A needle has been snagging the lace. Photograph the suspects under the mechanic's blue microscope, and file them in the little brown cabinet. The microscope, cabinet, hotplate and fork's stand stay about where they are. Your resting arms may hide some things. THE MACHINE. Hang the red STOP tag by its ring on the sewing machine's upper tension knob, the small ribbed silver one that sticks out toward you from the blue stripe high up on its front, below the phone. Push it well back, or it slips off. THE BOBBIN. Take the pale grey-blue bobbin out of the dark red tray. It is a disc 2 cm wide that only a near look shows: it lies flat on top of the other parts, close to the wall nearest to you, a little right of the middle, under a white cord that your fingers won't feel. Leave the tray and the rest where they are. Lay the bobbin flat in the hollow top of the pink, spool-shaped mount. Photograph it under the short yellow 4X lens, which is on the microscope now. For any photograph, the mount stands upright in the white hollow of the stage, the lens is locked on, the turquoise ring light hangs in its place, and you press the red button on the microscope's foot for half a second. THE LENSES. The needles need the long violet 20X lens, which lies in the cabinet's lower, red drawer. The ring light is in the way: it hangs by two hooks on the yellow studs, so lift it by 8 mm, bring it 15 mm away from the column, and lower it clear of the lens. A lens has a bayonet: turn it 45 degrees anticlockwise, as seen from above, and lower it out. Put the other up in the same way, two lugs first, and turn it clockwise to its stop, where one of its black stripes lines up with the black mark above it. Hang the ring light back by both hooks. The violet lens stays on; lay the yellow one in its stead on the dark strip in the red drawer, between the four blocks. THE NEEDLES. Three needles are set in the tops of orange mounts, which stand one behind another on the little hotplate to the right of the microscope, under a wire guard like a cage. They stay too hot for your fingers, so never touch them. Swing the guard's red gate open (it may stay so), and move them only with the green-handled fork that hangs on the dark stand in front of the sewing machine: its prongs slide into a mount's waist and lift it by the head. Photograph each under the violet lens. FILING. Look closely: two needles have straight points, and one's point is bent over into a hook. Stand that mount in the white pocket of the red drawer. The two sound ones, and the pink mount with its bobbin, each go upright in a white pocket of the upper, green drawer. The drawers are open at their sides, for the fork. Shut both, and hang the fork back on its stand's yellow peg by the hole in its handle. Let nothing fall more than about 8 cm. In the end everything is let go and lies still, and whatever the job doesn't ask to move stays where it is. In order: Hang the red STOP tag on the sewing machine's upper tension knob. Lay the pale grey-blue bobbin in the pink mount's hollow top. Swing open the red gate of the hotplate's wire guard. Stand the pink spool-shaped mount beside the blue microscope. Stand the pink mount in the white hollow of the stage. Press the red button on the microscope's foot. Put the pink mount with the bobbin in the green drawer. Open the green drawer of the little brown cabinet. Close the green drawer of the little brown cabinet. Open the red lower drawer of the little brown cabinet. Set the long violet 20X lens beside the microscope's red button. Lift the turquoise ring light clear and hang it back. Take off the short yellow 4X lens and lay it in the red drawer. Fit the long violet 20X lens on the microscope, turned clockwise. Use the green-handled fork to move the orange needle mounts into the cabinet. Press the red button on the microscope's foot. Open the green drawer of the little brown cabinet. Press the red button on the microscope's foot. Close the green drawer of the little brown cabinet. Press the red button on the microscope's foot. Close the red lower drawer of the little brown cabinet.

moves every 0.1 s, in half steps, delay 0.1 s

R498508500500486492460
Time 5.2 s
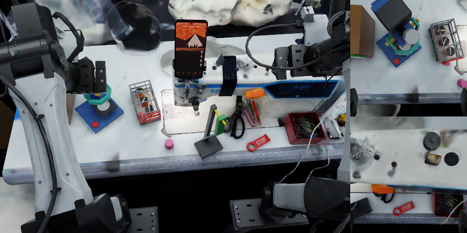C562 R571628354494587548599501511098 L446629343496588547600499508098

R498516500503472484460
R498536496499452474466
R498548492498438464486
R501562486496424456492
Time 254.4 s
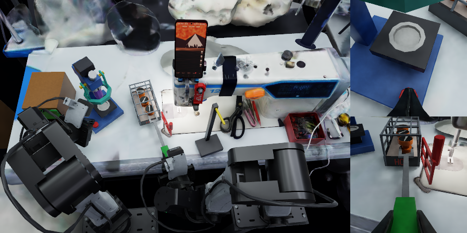C562 R495693323466529589594500535021 L435692350534564569590500456000

R496498500
R496498498
hold
hold
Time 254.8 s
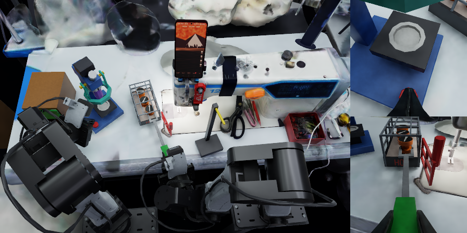C562 R495693323466529589593500536021 L435692350534564569590500456000

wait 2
R496498502
R494498506
R494498506
R494498506
R494498504
R496498502
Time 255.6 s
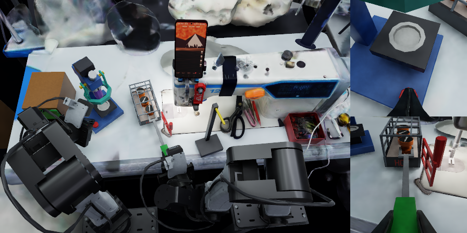C562 R494693323466529589593500536021 L435692350534564569590500456000

R496496502
R496496502
R496496502
R496496502
R496498502
hold
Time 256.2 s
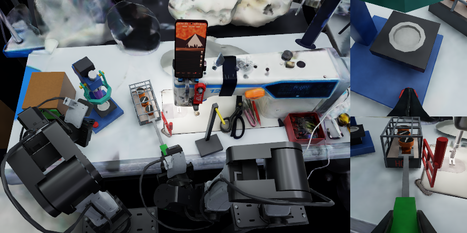C562 R494692324466529589593500536022 L435692350534564569590500456000

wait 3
R500500504
R498500506
R498500506
hold
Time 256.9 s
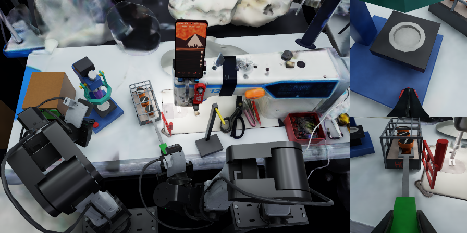C562 R494692324466529589593500536022 L435692350534564569590500456000

hold
hold
hold
R498500504
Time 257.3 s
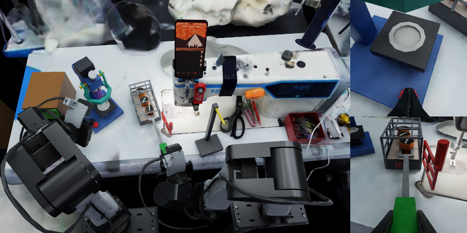C562 R494692325466529589593500536022 L435692350534564569590500456000

R498500508
R498500506
hold
hold
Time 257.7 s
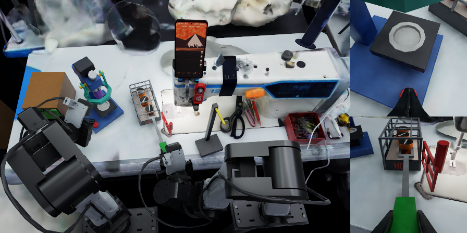C562 R493692325466529589593500536022 L435692350534564569590500456000

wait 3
R498500504
R496500506
R498500506
R498500504
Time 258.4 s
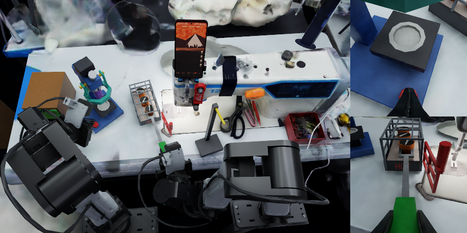C562 R493692326466529589593500536022 L435692350534564569590500456000

hold
hold
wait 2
R500500506
R498500508
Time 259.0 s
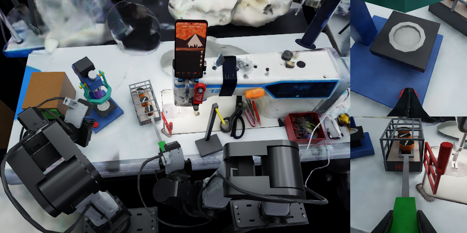C562 R493692326466529589593500536022 L435692350534564569590500456000

R498500508
R498498502
R498498500
hold
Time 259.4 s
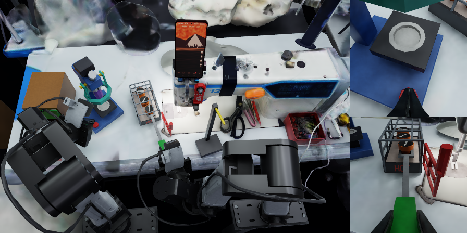C562 R493693327466529589593500536022 L435692350534564569590500456000

hold
R498498504
R498498506
R498498506
R498500504
hold
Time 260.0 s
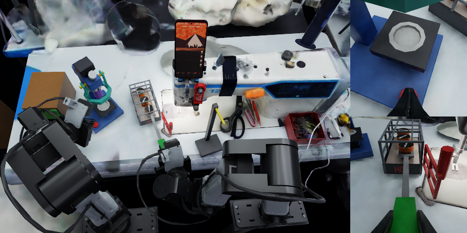C562 R492692328466529589593500536022 L435692350534564569590500456000

hold
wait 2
R498500504
R498500508
R498500508
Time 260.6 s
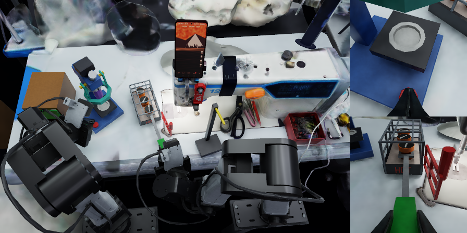C562 R492692329466529589593500536022 L435692350534564569590500456000

R498500504
hold
hold
hold
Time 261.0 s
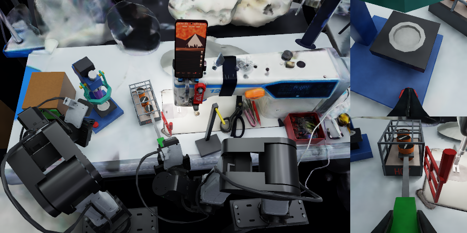C562 R492692329466529589593500536022 L435692350534564569590500456000

hold
R502496498500502498490
R502492498500502496490
R500484498502502498490
R498476498
R500476498
R502480500
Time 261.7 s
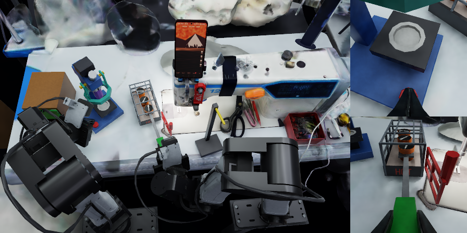C562 R491691329466530589593500536022 L435692350534564569590500456000

R504486500
R506488500
R504488498
R504488498
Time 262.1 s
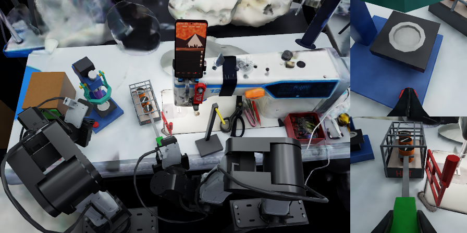C562 R491691329466530589593499536022 L435692350534564569590500456000

R504488500
R502492500
R502496498
hold
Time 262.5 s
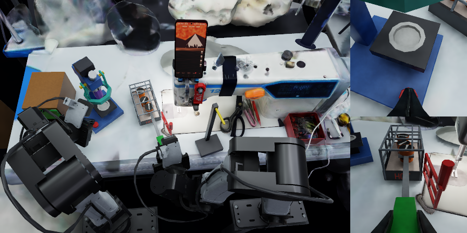C562 R491690330467529590594499535022 L435692350534564569590500456000

hold
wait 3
R500500498
R500500494
R500500494
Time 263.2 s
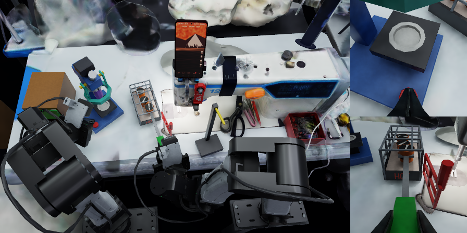C562 R491689329467529590594499535022 L435692350534564569590500456000

hold
hold
hold
hold
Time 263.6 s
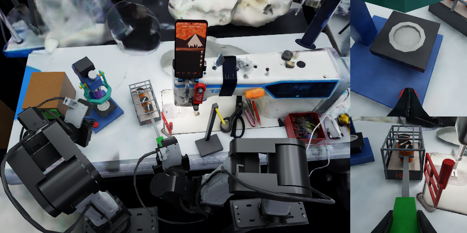C562 R491689328467529590594499535022 L435692350534564569590500456000

hold
hold
R502500498
R504500494
R502500494
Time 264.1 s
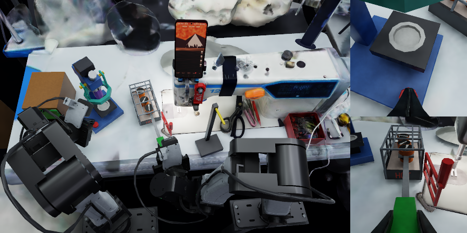C562 R491689328467529590594499535022 L435692350534564569590500456000

R502502496
R504504500
R504502500
R504502500
R504502500
R504502500
R502502500
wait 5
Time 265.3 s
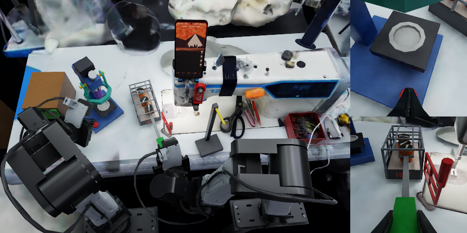C562 R491689328467529590594499535022 L435692350534564569590500456000

R504502498
R504502494
R502502494
R500500496
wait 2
